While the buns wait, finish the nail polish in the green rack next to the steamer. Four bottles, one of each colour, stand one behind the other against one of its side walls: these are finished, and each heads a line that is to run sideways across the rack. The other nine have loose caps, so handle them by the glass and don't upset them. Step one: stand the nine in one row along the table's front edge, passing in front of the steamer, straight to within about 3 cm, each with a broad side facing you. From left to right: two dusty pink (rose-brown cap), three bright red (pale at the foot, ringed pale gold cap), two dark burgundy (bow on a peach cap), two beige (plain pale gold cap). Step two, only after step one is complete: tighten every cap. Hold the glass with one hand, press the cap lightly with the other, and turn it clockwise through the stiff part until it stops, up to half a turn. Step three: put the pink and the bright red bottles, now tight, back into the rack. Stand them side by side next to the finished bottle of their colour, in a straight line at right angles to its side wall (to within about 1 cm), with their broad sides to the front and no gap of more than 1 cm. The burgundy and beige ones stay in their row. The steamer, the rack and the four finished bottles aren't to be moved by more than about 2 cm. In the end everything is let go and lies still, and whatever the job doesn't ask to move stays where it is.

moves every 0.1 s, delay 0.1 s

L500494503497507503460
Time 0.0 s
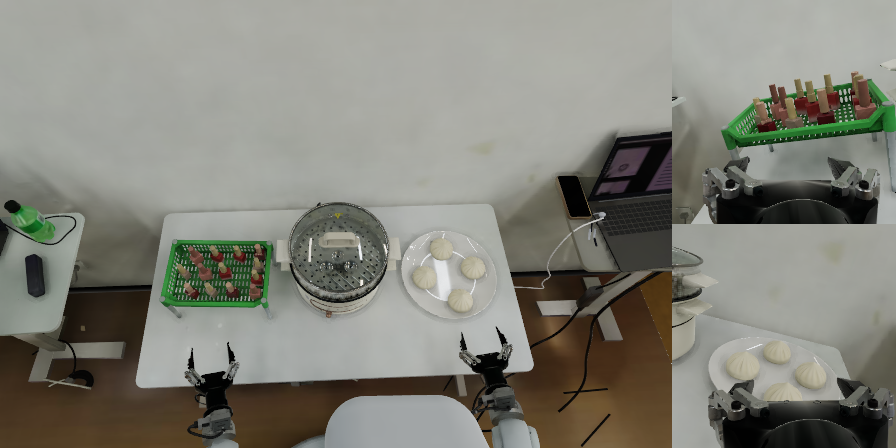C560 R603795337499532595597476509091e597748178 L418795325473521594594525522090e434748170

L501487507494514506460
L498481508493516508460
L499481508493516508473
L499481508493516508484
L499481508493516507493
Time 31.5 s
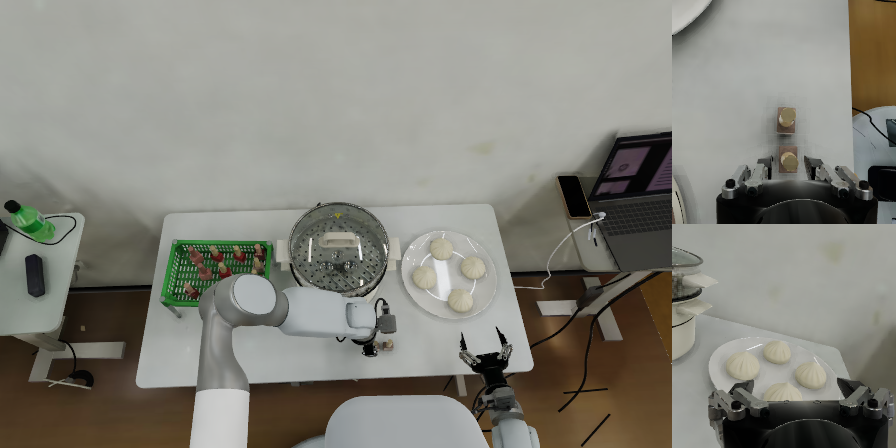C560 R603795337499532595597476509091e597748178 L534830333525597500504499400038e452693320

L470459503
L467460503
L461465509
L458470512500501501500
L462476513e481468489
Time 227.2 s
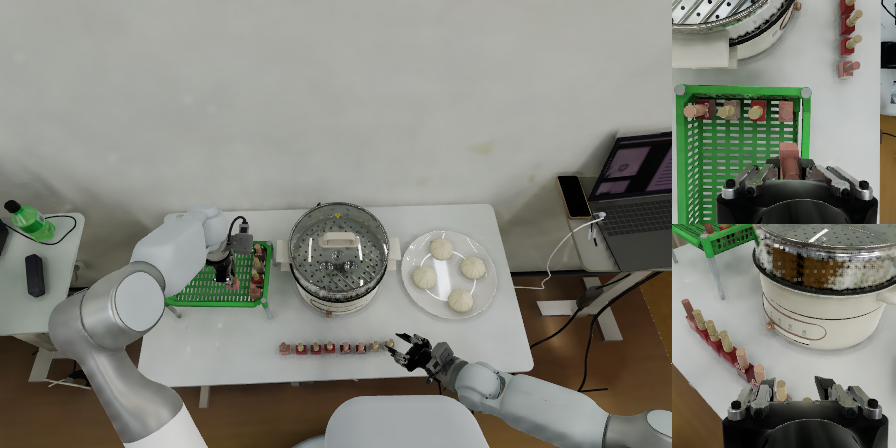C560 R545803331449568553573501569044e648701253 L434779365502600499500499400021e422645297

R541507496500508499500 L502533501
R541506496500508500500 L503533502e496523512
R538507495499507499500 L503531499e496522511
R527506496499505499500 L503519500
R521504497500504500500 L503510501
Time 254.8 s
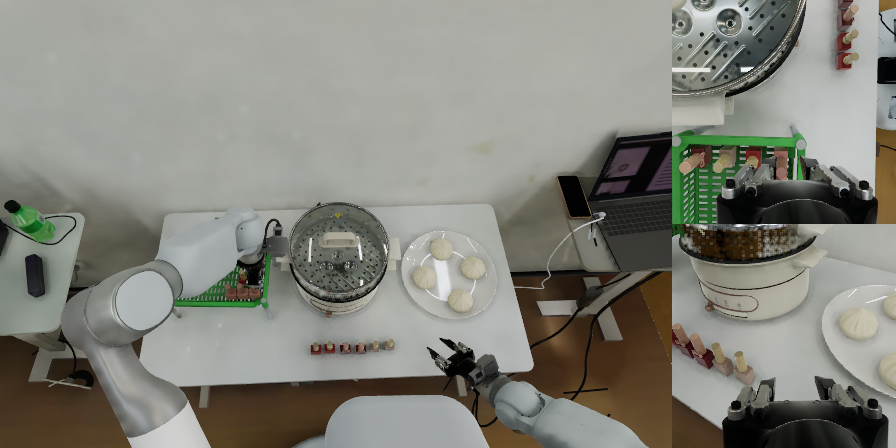C560 R574806329461567563585501552044e651691238 L455778363501600499501499400028e424646299

L526508477
L525512477500499500500
L524513478
L523518478e514501507
L523521479e517503509
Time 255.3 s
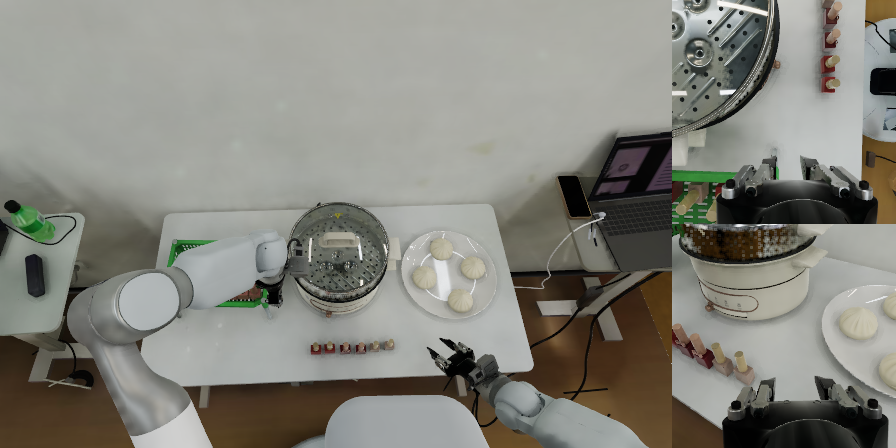C560 R574806329461567563585501552044e651691238 L467784353502600500502500400028e426646300

L519521479
L518522479499499500500
L521523479
L520522479e516509511
L520522480e519509511
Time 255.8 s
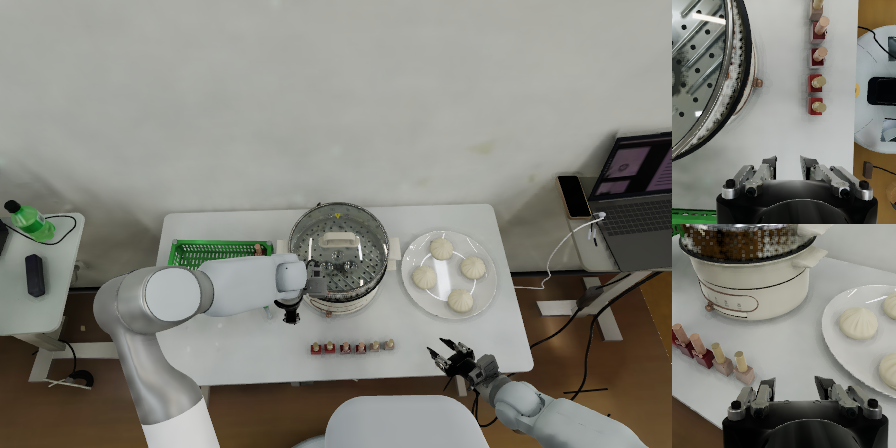C560 R574806329461567563585501552044e651691238 L477794344502600500503500400028e432650305

L518522481499499500500
L517521480
L512513487
L510510490
L509510491e512505505
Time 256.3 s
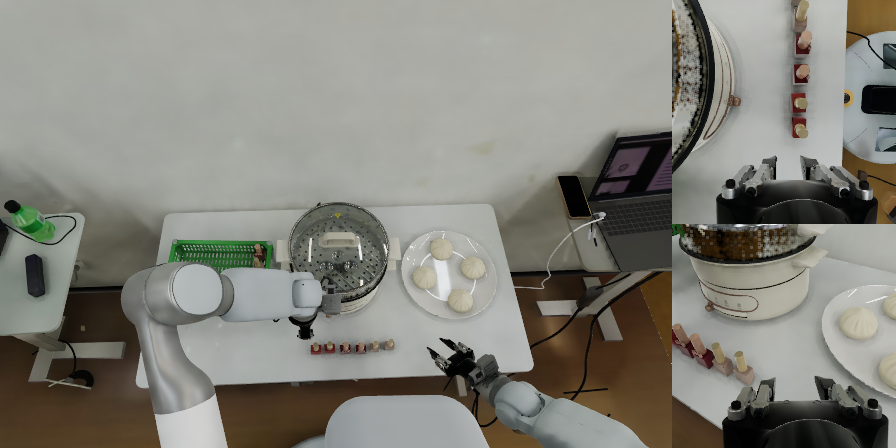C560 R574806329461567563585501552044e651691238 L486804337502600500504500400028e439656310

L509511490e513505505
L507509492
L505507493
L505506494
L505505494
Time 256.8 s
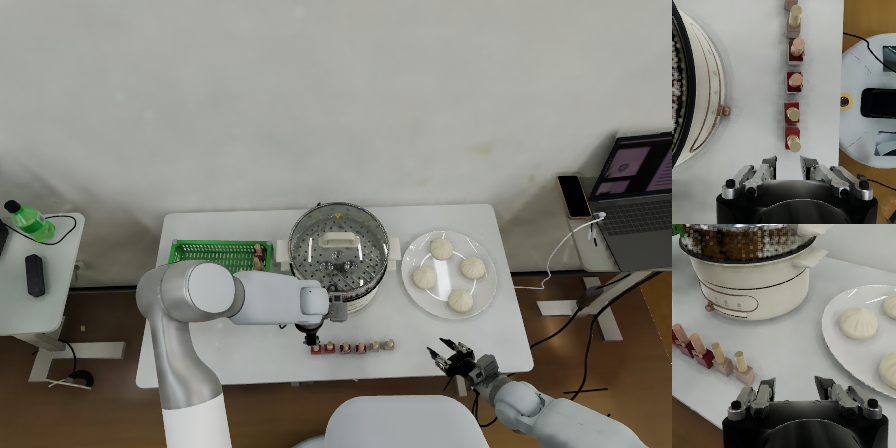C560 R574806329461567563585501552044e651691238 L489807334502600500504500400028e442658312

L505505494
L505505495
L504504495
L502502497
hold
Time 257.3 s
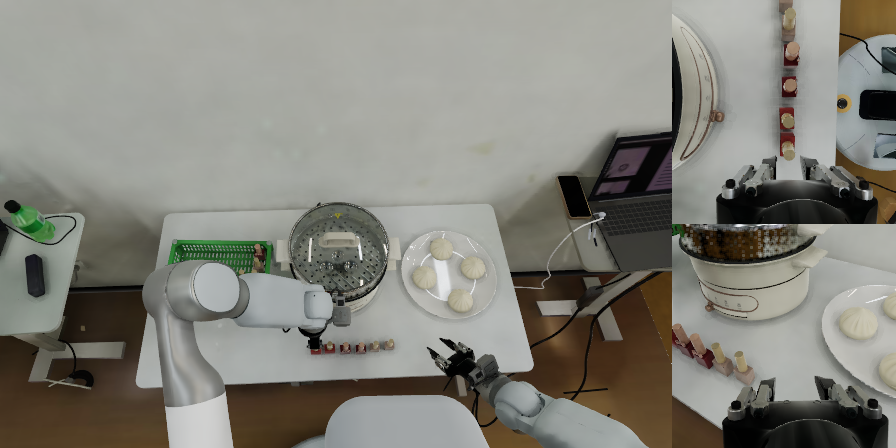C560 R574806329461567563585501552044e651691238 L491810332502600499504499400028e443660313

hold
hold
L501512499500500500517
L501525499500500500517
L500530498500501500513
L499526500
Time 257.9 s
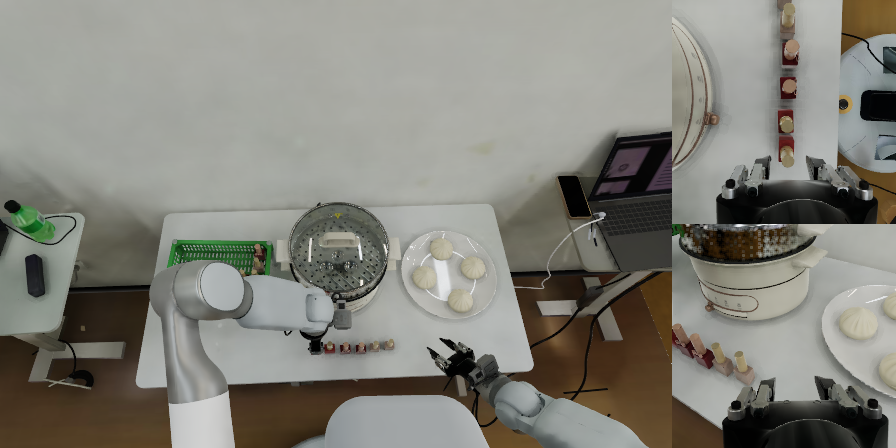C560 R574806329461567563585501552044e651691238 L491816332502600500504499400043e444664314

L499521501
L499512501
L499510501e496513503
L500510502e495514503
L500511501
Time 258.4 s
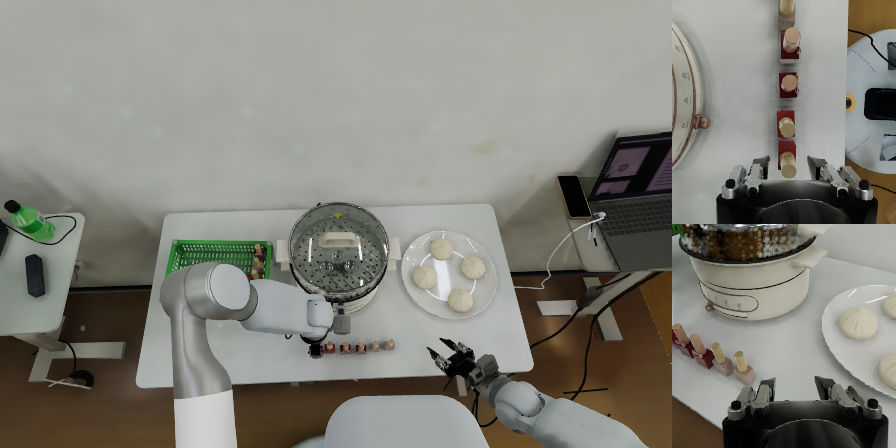C560 R574806329461567563585501552044e651691238 L491824331502600500503500400046e445672317

L501508501
L500508501
L500508501
L500508502
L500506502
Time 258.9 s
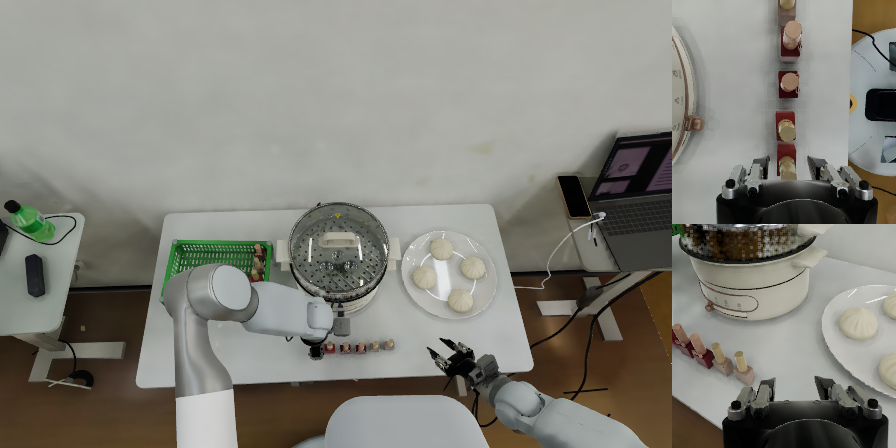C560 R574806329461567563585501552044e651691238 L491828331502600499503499400046e445676318

L499503502
hold
hold
hold
L500500501500500500471
L500500501500500500471
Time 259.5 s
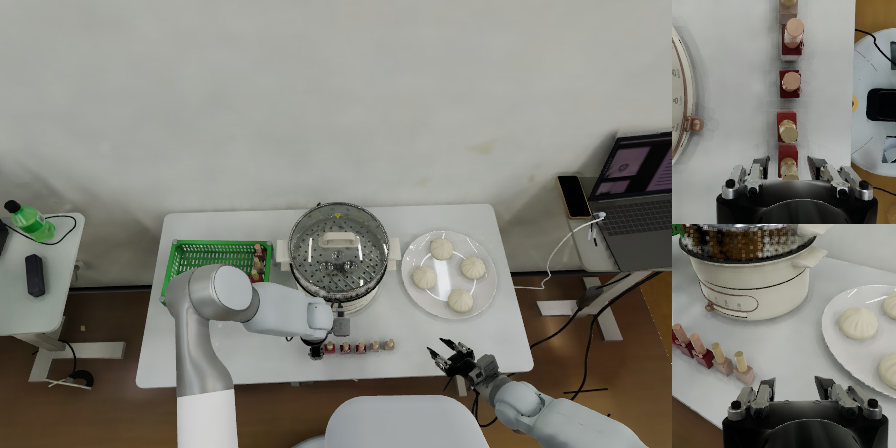C560 R574806329461567563585501552044e651691238 L491829332502600500503500400042e445677318

L500500500500500500479
L500500499500500500494
L500500499500500500495
L500500499500500500495
L500500500500500500495
L500486500500500500505
L500472500
L495459507
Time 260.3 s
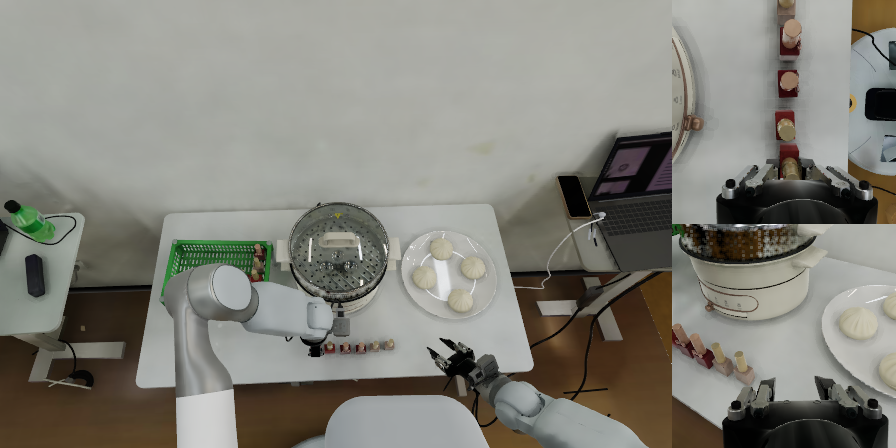C560 R574806329461567563585501552044e651691238 L491826331502600499503499400021e444674317

L489453511
L481453517
L476456520501501501500
L474459522
L474459524
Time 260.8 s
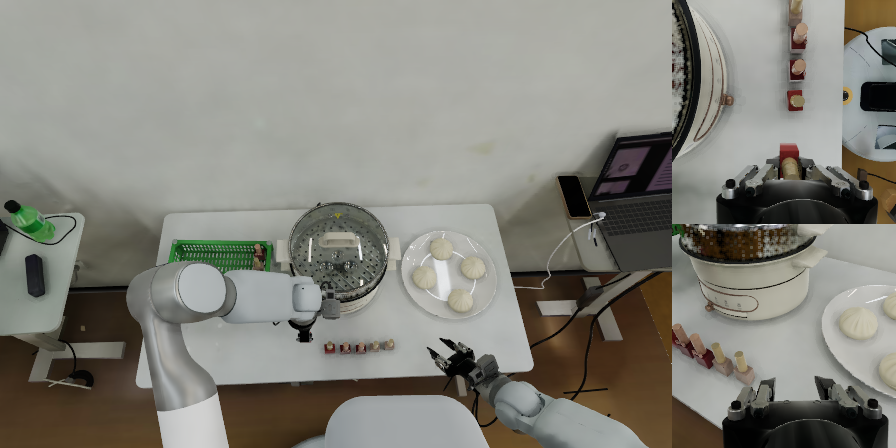C560 R574806329461567563585501552044e651691238 L483805337502600499502499400021e438657310

L474459524
L474458525
L473458525
L472459525501500500500
L469464527
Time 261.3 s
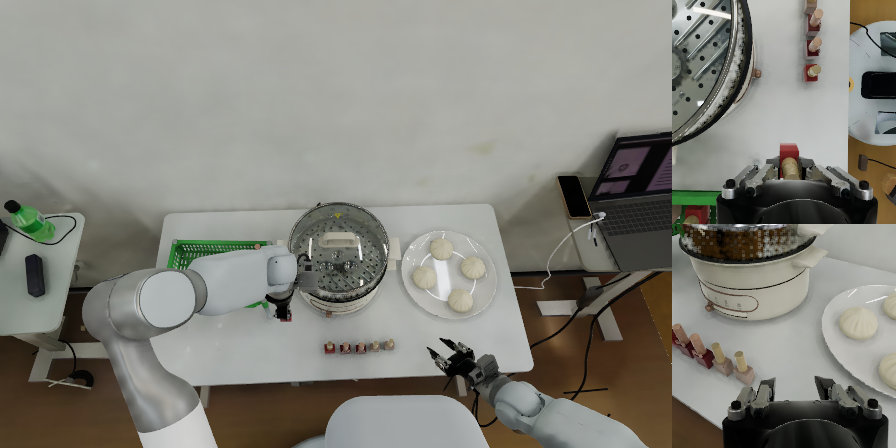C560 R574806329461567563585501552044e651691238 L470786346502600498501498400021e431644301

L466468530
L466478528
L468486526
L472492521501500500500
L471495521
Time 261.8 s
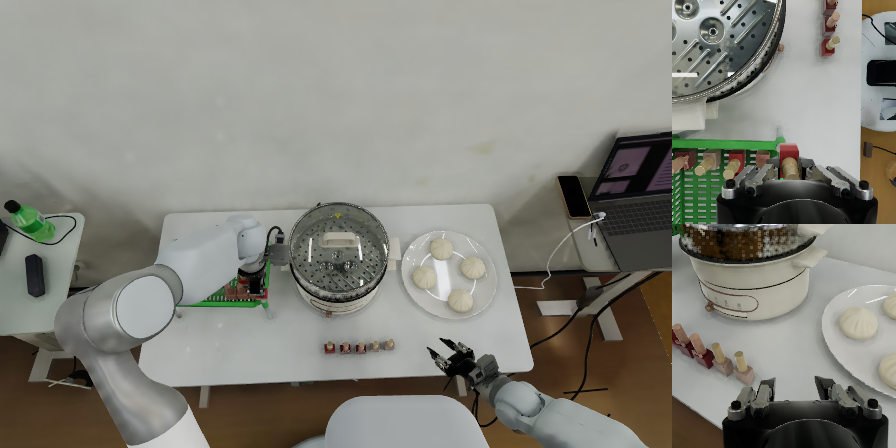C560 R574806329461567563585501552044e651691238 L454774358502600499501499400021e426640296

L470498521e487511502
L471499521e488512503
L473498521
L471498522
L470499520501500500500
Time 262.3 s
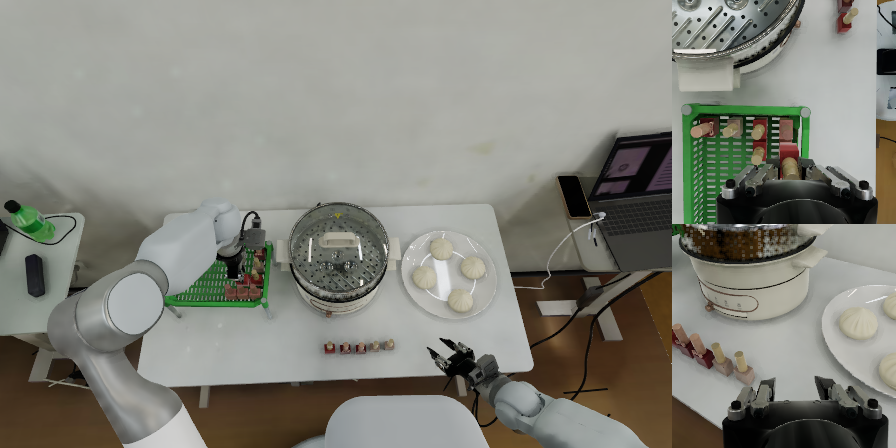C560 R574806329461567563585501552044e651691238 L440773367502600499500499400021e422644297

L471503520
L470507521
L472508519
L483519512
L494530506
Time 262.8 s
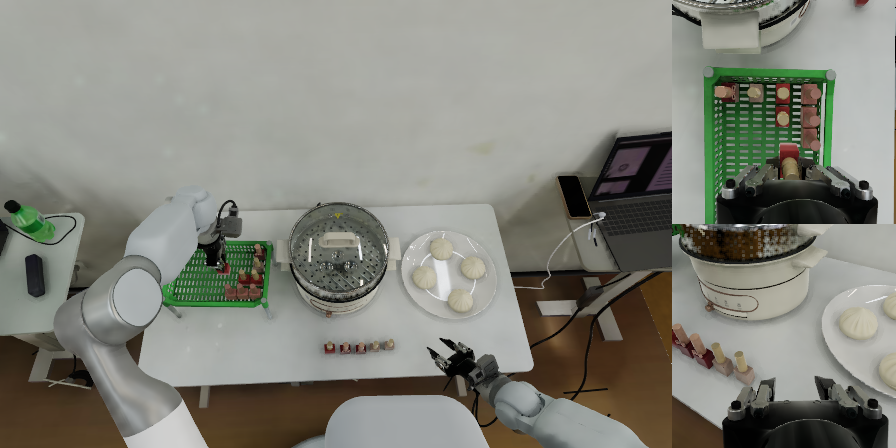C560 R574806329461567563585501552044e651691238 L426776376502600500500500400021e419651300

L499534501
L502530501
L503526502
L503523501
L502519501
